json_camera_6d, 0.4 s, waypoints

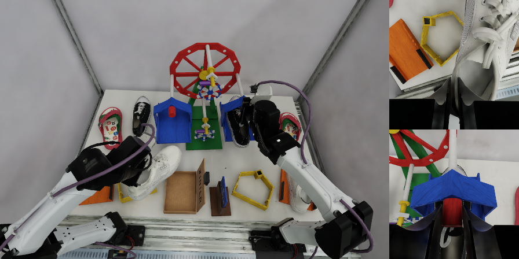R 195 -78 817, -6 -64 76, 100 -3 6, 26. L -199 148 712, 6 7 100, 90 43 -8, 5. Camera 931, 3 -57 -82
{"right": {"position": [0.195, -0.078, 0.817], "rotation": [0.013, -0.766, -0.643, 0.998, -0.031, 0.057], "gripper": 0.026}, "left": {"position": [-0.199, 0.148, 0.712], "rotation": [0.432, -0.901, 0.035, 0.900, 0.429, -0.083], "gripper": 0.005}}

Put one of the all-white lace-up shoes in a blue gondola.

{"right": {"position": [0.195, -0.078, 0.817], "rotation": [0.013, -0.766, -0.643, 0.998, -0.031, 0.056], "gripper": 0.000}, "left": {"position": [-0.190, 0.129, 0.711], "rotation": [0.396, -0.917, -0.053, 0.913, 0.400, -0.082], "gripper": 0.000}}
